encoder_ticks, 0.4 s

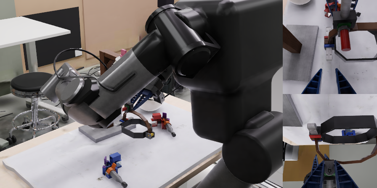R joints -82 -51 115 -75 170 37 -35, 390 -23 153, 0 81 -59, -100 0 0, 17. L joints -39 36 -28 -74 -92 -71 -13, 416 76 129, 4 -71 -70, -100 0 -5, 22. Camera -554 884 768, 65 -65 -40, -71 -70 0
1110,1464,3352,1190,3978,2474,1650,17,1600,2463,1735,1209,1005,1245,1898,22

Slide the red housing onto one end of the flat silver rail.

1110,1464,3352,1190,3978,2474,1650,0,1560,2454,1712,1269,1030,1229,1900,22
